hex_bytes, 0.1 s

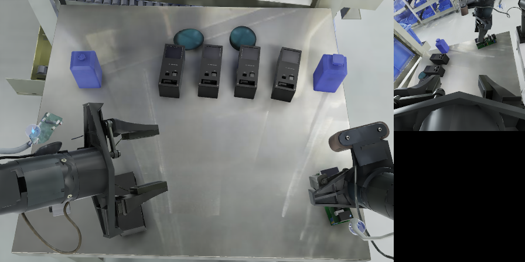R 245 640 207, -13 88 46, -97 -1 -24, 62. L -50 511 188, 78 51 37, 16 42 -89, 59. Camera 712, 2 91 41, 100 -2 0

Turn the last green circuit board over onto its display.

8297FC85F7F381980B4868008008008008008004BA
